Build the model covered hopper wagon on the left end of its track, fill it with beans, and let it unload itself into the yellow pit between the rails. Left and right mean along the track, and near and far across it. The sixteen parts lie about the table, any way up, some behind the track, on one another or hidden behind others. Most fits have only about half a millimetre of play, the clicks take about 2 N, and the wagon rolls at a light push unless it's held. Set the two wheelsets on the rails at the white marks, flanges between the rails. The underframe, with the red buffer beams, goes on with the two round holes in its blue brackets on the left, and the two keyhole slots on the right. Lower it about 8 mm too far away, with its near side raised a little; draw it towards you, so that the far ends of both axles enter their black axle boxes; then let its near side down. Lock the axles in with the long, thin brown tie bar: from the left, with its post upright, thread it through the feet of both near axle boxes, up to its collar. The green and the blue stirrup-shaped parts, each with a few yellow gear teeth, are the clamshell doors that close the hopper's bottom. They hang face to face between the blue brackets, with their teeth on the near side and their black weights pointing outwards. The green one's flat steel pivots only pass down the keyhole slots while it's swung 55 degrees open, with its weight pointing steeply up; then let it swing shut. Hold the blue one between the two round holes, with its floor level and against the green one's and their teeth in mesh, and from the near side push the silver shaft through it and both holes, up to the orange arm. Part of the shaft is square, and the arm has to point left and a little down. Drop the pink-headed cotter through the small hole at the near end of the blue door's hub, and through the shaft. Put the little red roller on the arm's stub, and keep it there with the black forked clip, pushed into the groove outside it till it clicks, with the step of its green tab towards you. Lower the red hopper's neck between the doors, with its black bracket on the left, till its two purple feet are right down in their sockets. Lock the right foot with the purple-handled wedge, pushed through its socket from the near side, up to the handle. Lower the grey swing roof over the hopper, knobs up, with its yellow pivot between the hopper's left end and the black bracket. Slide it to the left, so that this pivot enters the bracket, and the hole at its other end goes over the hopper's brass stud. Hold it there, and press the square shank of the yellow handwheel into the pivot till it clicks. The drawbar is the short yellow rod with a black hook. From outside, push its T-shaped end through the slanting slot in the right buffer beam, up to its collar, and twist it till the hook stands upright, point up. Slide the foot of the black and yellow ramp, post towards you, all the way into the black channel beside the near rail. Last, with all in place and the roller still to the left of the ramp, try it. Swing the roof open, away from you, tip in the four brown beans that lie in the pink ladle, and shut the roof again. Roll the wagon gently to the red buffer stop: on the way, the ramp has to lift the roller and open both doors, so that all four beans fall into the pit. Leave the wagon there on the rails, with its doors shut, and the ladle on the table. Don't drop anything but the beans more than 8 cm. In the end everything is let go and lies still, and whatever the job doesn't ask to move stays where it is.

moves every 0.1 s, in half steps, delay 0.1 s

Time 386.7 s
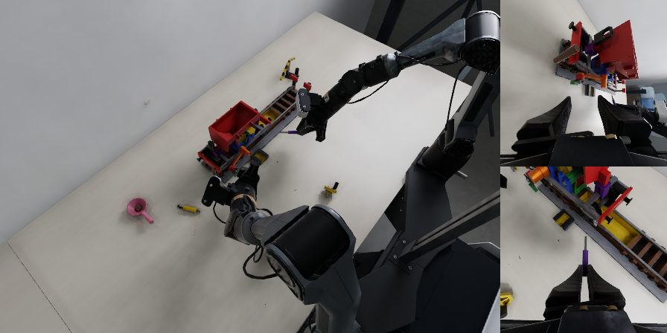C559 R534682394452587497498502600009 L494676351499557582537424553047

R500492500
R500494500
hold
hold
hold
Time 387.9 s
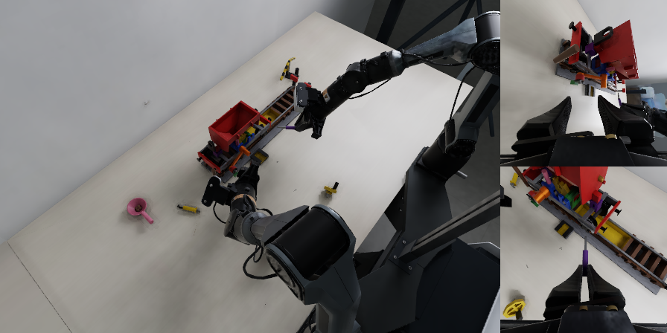C559 R530674393451587504510502599009 L494676351499557582537424553047

R478470490499526502492
R478470490499528502492
R476472488499532502492
R474476487500534500492
R470482486500536500492
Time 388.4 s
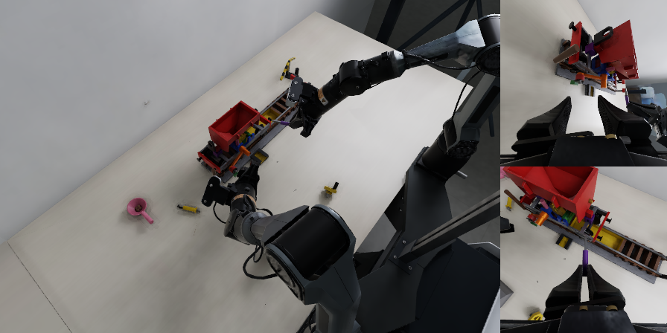C559 R525667390452587513530502595009 L494676351499557582537424553047

R468490485501538498492
R466504485500542497492
R464510484500546497492
R469526488500542497492
R475536493500534497492
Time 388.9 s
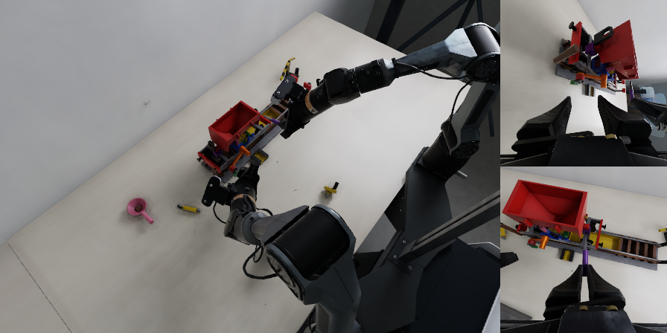C559 R518665387457586527556502583009 L494676351499557582537424553047

R480542497500524497492
R486536499501516496492
R490532503501510496492
R493528505
R495528503
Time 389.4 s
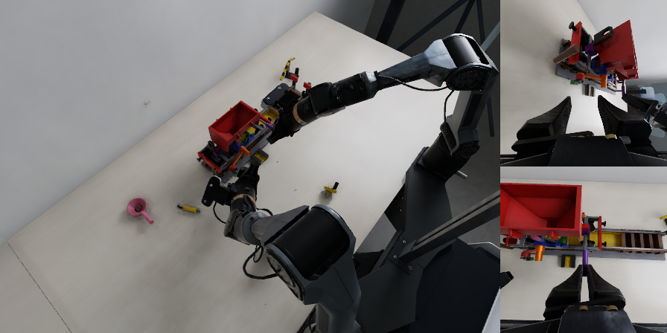C559 R515670387461587532566502575009 L494676351499557582537424553047

R496528505
R493528505500500500492
R492526504
R493522502
R496520502
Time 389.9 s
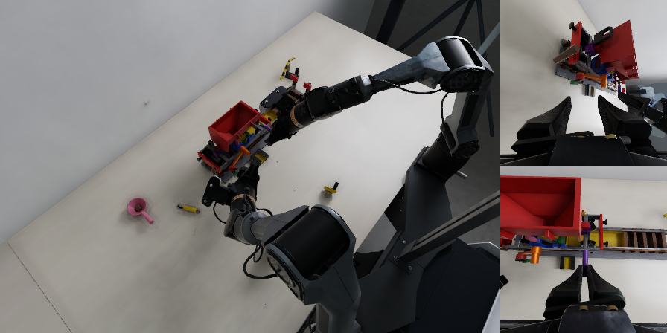C559 R514672387461586532566502575009 L494676351499557582537424553047

R500518503
R500518503
R500516503
R502516501
R503514502
R503510502
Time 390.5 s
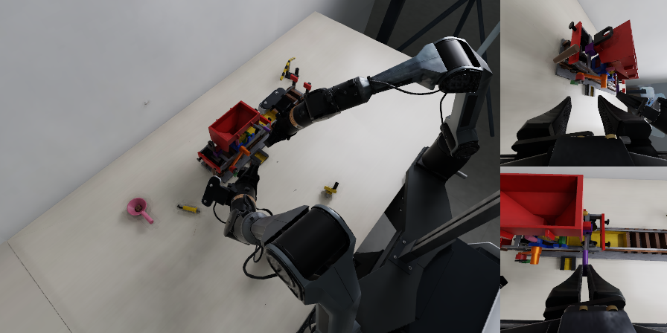C559 R513674387461587532566502575009 L494676351499557582537424553047

R502506504
hold
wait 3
R499502502
R496504505500500497492
R494504508
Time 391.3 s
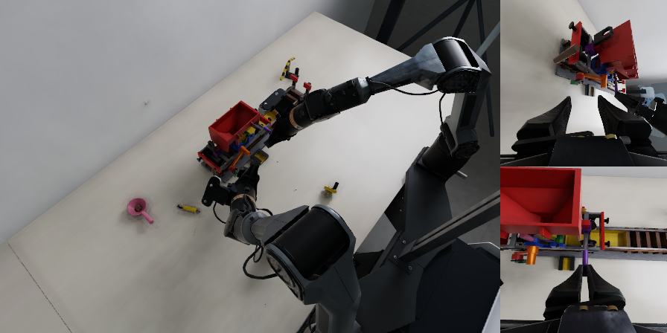C559 R514675388462587532566501575009 L494676351499557582537424553047

R490502510497500498492
R491498505
R493494502
R496496502
R496496502
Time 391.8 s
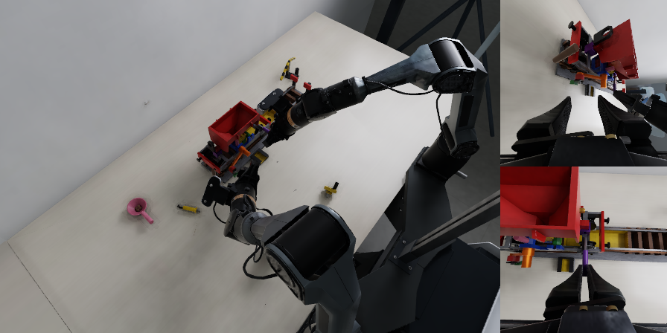C559 R513676389463588531566501575009 L494676351499557582537424553047

R496496502
R496496502
R498496503
hold
hold
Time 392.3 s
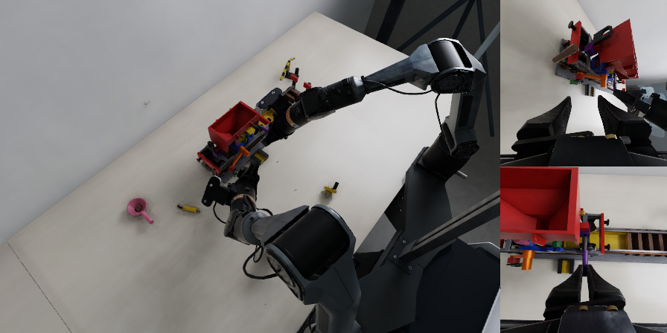C559 R512676389463587531566502575009 L494676351499557582537424553047

hold
hold
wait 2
R495496496502498501492
R491496495504498501492
R491496495
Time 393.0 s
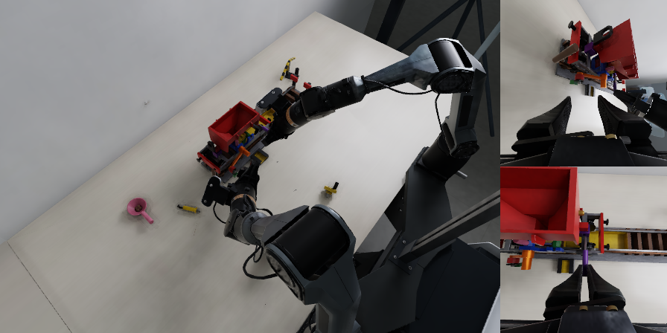C559 R512675389463588531566502575009 L494676351499557582537424553047

R495498496
hold
R500502497
hold
R500502497
hold
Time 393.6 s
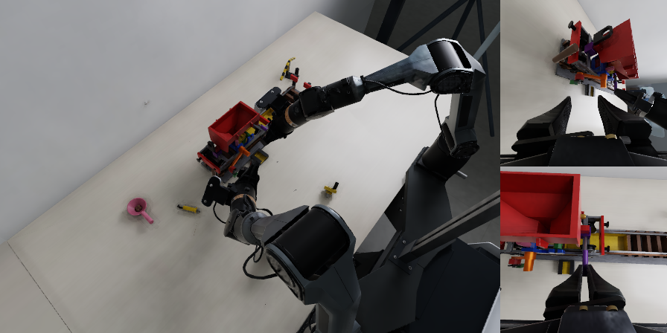C559 R511675389463587532566501576009 L494676351499557582537424553047

hold
hold
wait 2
R498502503497500500492
R494504508
R491502508
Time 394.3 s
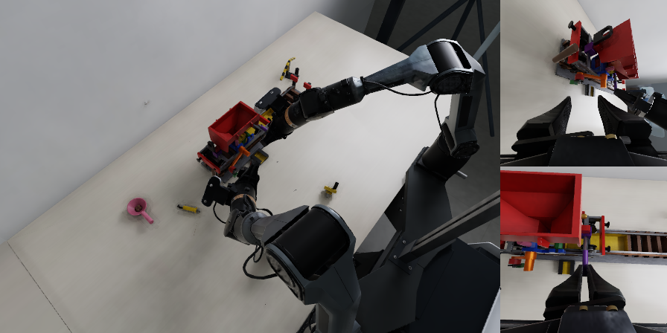C559 R511675389463587532565500576009 L494676351499557582537424553047

R488500511
R488498516
R485496519
R500500500500500500492
hold
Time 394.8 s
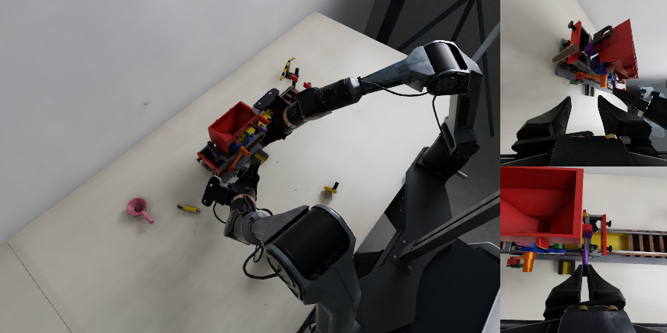C559 R511676389464588531565500576009 L494676351499557582537424553047

hold
hold
hold
R501500496
R502500491
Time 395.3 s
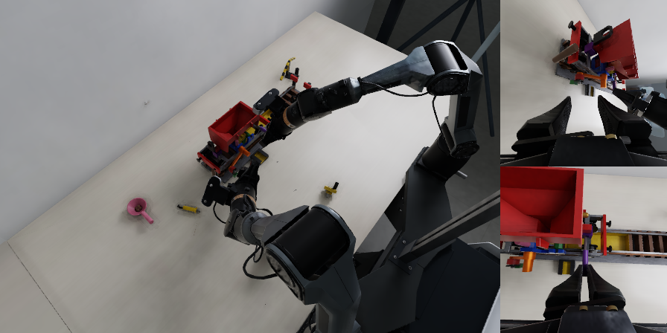C559 R511676389464588532565500576009 L494676351499557582537424553047

R502498491
R506498489
R512500489
R510498488
R507498491
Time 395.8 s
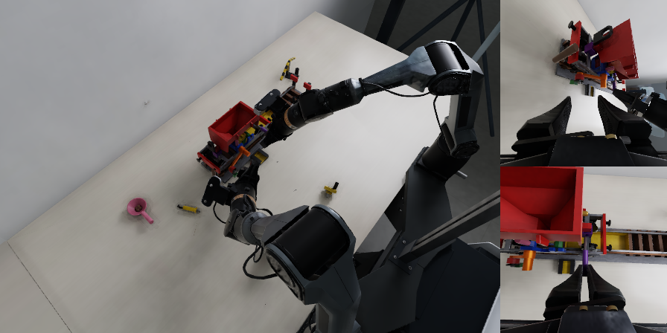C559 R512676389463587532566500576009 L494676351499557582537424553047

R505498494
R502498494
R502498494
R502498494
R502498494
R502500497
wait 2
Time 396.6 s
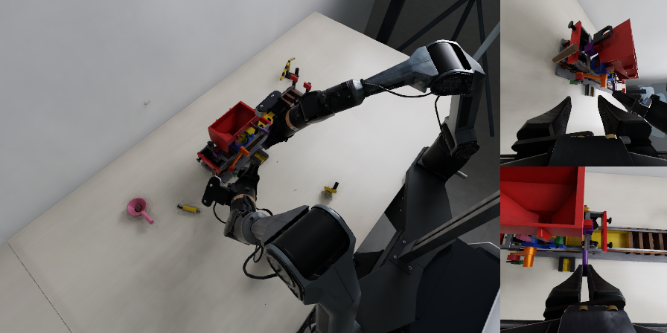C559 R512676388464588532565499576009 L494676351499557582537424553047

R498496499
hold
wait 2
R499496507496500505492
R498494512494500508492
R498496509494500508492
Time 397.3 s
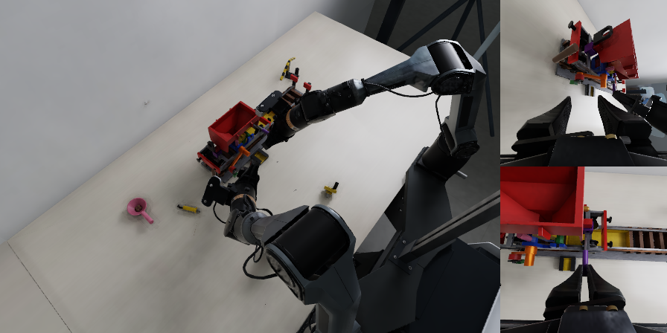C559 R512676387462588530565502576009 L494676351499557582537424553047

R497498510
R498500509
R499500507
R499500507
R499500507
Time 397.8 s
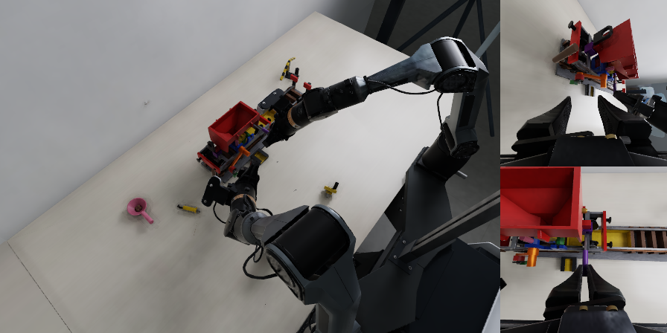C559 R512675388461587529566505575009 L494676351499557582537424553047

R498500506
hold
hold
hold
hold
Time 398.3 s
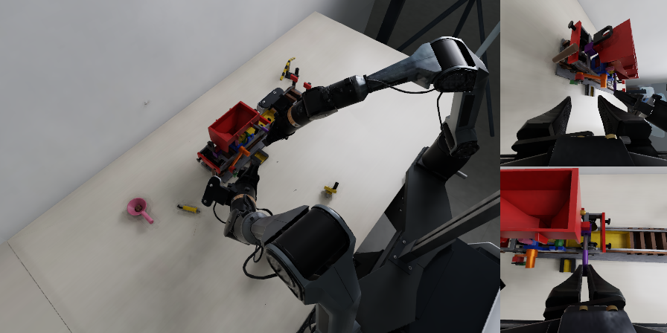C559 R512675389460587529566505575009 L494676351499557582537424553047

R496500505
R494502508501500498492
R490500512
R486500512
R484504513
R486506514
R482504519
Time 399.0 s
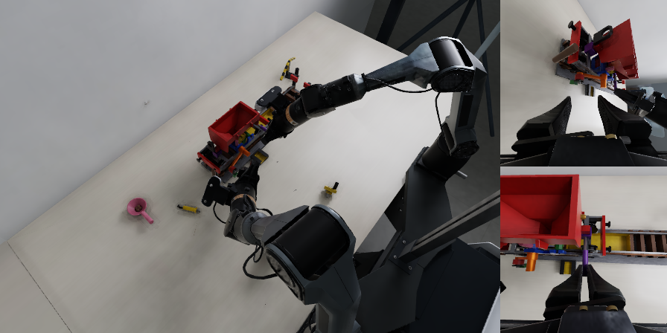C559 R511675390461587528565505576009 L494676351499557582537424553047

R481500518
R482500516
R486500514
R486498514
R486500514
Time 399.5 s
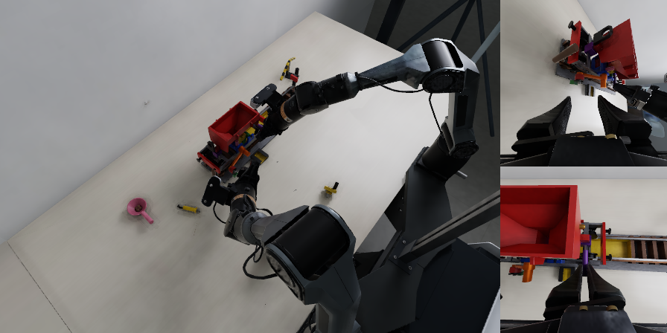C559 R508676393460587528565505576009 L494676351499557582537424553047

R488500511
R494500508
R498500503
hold
hold
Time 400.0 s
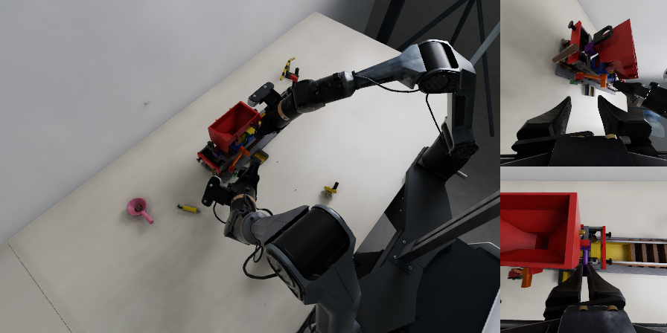C559 R506676394460587528565505576009 L494676351499557582537424553047

hold
hold
hold
hold
hold
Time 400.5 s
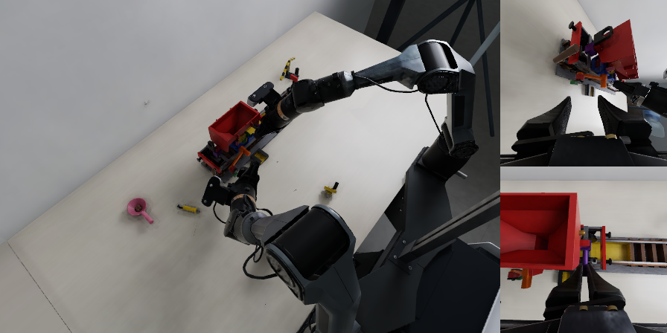C559 R506676394461588529566504575009 L494676351499557582537424553047

hold
R497500500500500500514
R497500500500500500514
R499500502500500500510
hold
R504504501
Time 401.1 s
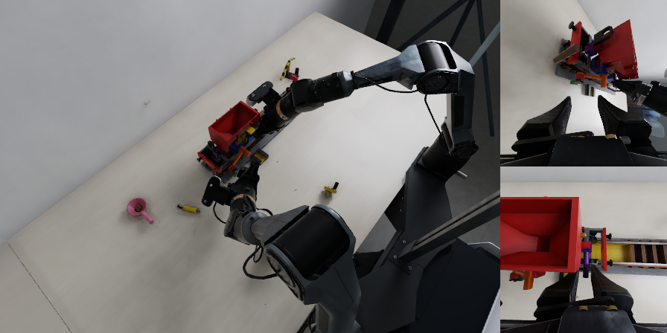C559 R506675394461587529566505575022 L494676351499557582537424553047

R503504500
R507496495
R510490490
R517476485
R523462480
R527450478
R528446474
R523462478
R517480483
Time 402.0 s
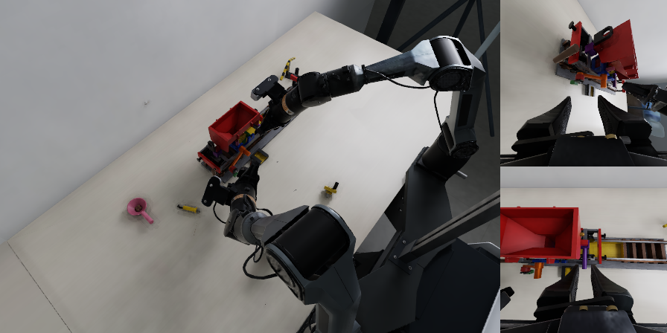C559 R509667392460587530566504575022 L494676351499557582537424553047

R512494489
R510500490
R507500491
R506498492
R504496495
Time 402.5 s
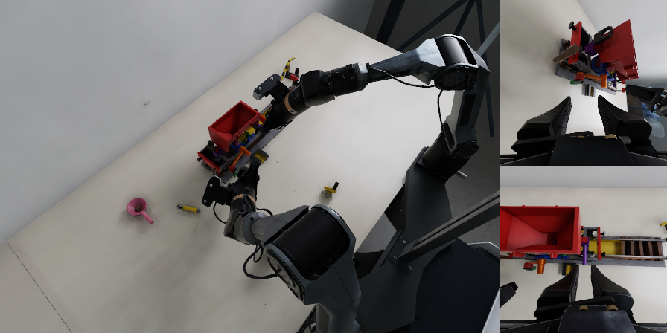C559 R510666391461587529566504575022 L494676351499557582537424553047

R502498497
hold
hold
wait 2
R498500499502488504534 L492470504507498503500
R498500496502476507534 L484440507516494505500
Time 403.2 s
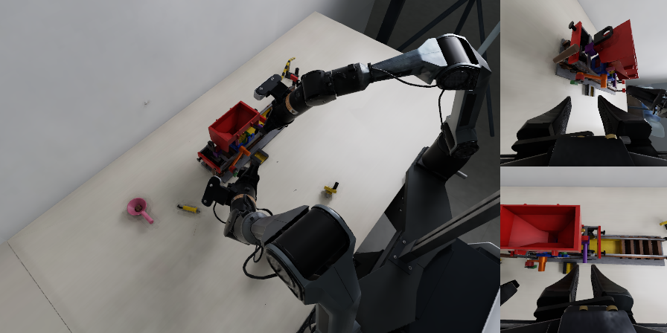C559 R511666391461588529566504575028 L494676351499557582537424553047

R494500495503472510521 L481426511519492508500
R488496498502468514500 L483412515524492509500
R488496503502468517500 L483406515524492509500
R488494506503470515500 L486412514522494507500
R488494503503470515500 L483408515524494509500
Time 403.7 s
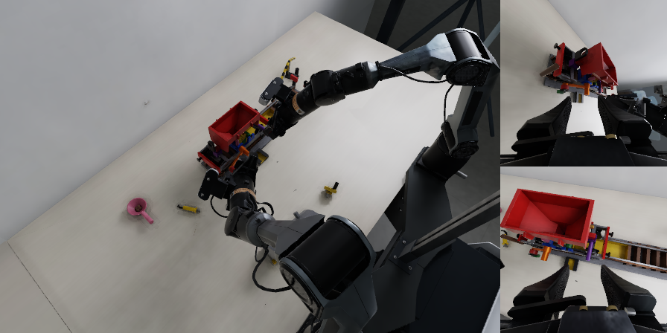C559 R511667389453585521549505587056 L491663353494547588539420546047

R489494501503468515500 L479404517525492510500
R490494500503470515500 L480408515522492510500
R490494500502466517500 L486434512517494508500
R488492498503462518500 L492460507511496506500
R488492498504458521500 L496478505505498504500
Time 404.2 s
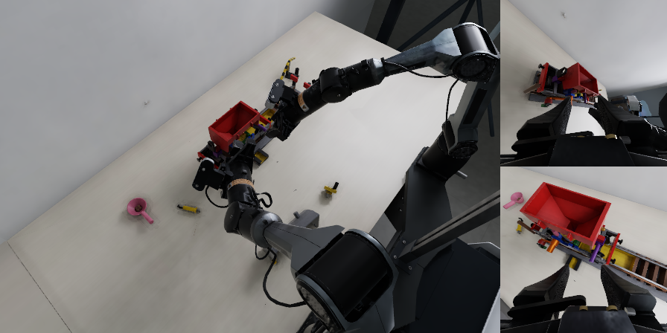C559 R511668387443582510527507596056 L488650356487536592540417538047

R488492498504456521500 L498482503
R491494493501460518500 L498484503
R493498489499464514500 L498484503
R499508466488478503500 L498488503
R508520442476490488500 L497492500
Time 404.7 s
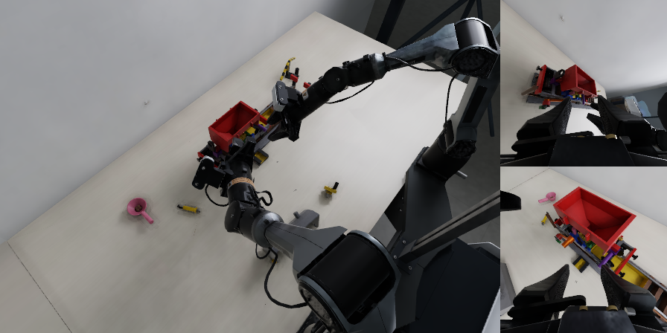C559 R510667383435575490497510599056 L488649356487535593541417537047

R509526443475498483500 L497496500
R513530436472502478500
R512528430470504473500
R508520448477504481500
R512518443475504477500
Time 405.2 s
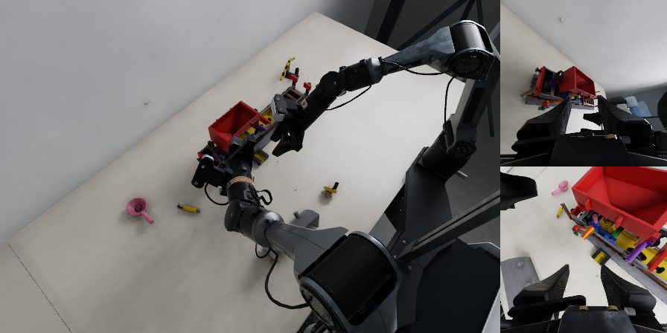C559 R514672369446580474498530595056 L488648356486534593542417537047

R517520434473504473500
R512516450478504480500
R518514443476504476500
R521514435473504473500
R514510450479506478500
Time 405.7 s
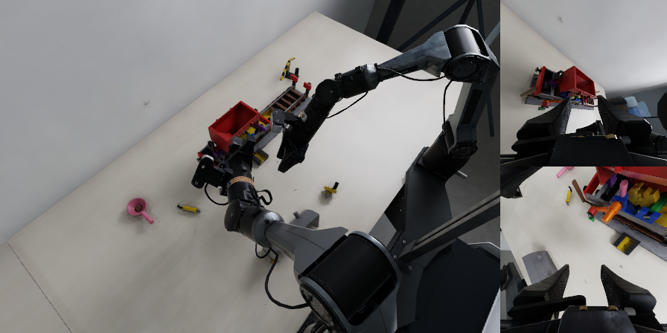C559 R518674358458582462506544589056 L488648356486534593541417537047

R521508442477506474500
R524506435474506472500
R517504450478504477500
R519504451479504475500
R519502454480504477500
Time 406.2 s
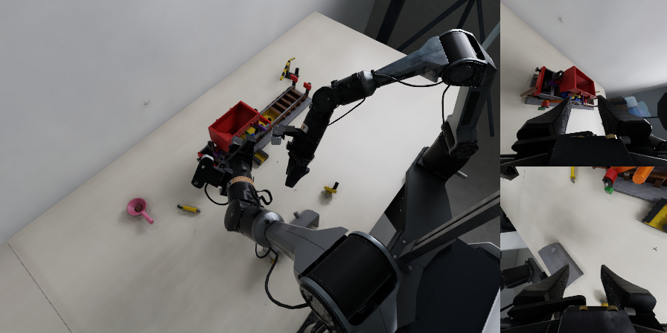C559 R523675347471582451516555582056 L488648356486534593541417537047

R519500454480506477500
R513502464485504483500
R511500470488504486500
R509500476488504486500
R507500478488504486500
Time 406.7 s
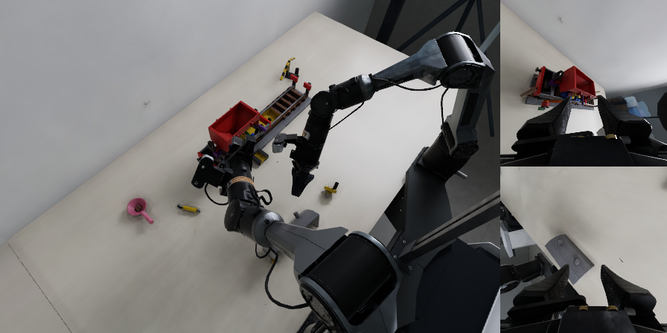C559 R527675341478580445524559577056 L488648356486534593541417537047

R506500479490504487500
R506500479492504488500
R505500481493502489500
R505500481493502489500
R504500483492502491500
